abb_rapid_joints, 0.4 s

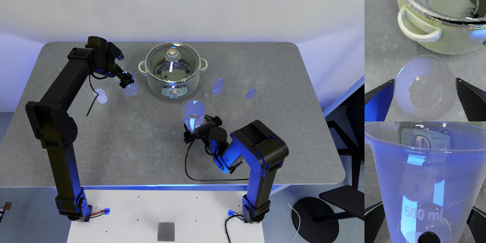R joints 30 108 22 73 0 -1, 361 -102 60, 85 48 -24, 49 -87 0, 87. L joints -4 122 114 -52 22 33, 517 184 149, 40 -41 -82, -70 -71 1, 73. Camera -90 -47 859, 48 -1 -87, 1 -100 1
T_ROB_R: MoveAbsJ [30.1,107.5,22.2,73.4,0.2,-1.1], vmax, fine, tool0;
T_ROB_R: g_MoveTo 87.5;
T_ROB_L: MoveAbsJ [-4.0,122.2,114.3,-52.0,21.6,32.7], vmax, fine, tool0;
T_ROB_L: g_MoveTo 72.5;

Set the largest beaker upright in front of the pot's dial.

T_ROB_R: MoveAbsJ [32.4,107.6,24.2,71.7,0.6,-1.4], vmax, fine, tool0;
T_ROB_R: g_MoveTo 76.9;
T_ROB_L: MoveAbsJ [-9.9,109.6,104.1,-48.6,17.1,24.2], vmax, fine, tool0;
T_ROB_L: g_MoveTo 62.0;
